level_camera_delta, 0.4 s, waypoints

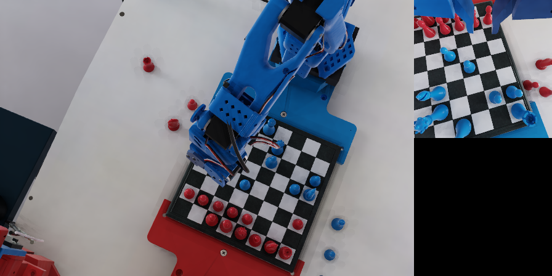R 17 659 137, -2 100 -4, -75 1 67, 13. Camera 725, 0 97 26, 100 0 0

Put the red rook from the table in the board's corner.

R448512583499547499502
